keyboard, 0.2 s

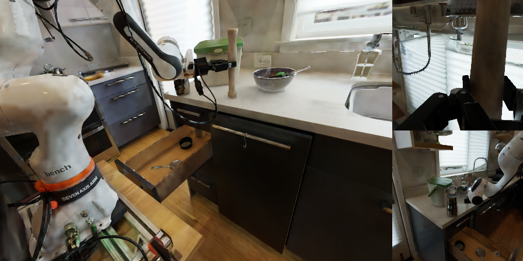R 140 157 808, 100 3 7, -7 -1 100, 39. Camera 312, -7 51 86, 99 13 0

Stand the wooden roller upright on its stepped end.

> f4 x39
